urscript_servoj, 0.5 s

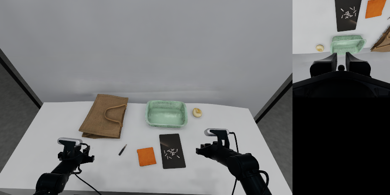R joints 6 46 -44 5 54 7, 215 -246 341, 59 17 -79, -8 98 16, 16. L joints -4 32 -26 4 36 0, 209 296 313, 81 -1 -59, 6 100 6, 35. Camera -89 -12 989, 67 4 -74, 4 -100 -2
servoj([0.0991, 0.8046, -0.7729, 0.0946, 0.9434, 0.1268]) # right
rq_move(215) # right
servoj([-0.0632, 0.5516, -0.4609, 0.0696, 0.6322, 0.0082]) # left
rq_move(167) # left

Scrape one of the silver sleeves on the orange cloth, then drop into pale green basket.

servoj([0.1845, 1.5116, -1.0272, 0.0596, 0.8059, 0.3263]) # right
rq_move(218) # right
servoj([-0.0831, 1.2642, -0.3975, 0.2043, -0.1022, 0.0194]) # left
rq_move(169) # left
